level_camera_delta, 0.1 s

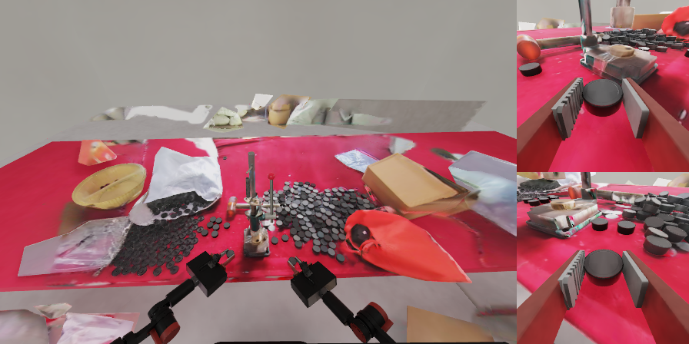R 142 753 363, -46 35 82, 87 -1 49, 33. L -135 742 391, 64 24 73, 75 -1 -66, 33. Base. Camera 783, -1 60 80, 100 1 0

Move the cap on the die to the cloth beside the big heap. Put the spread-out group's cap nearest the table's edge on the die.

R500500500500500500490 L500500500500500500489 B500500500
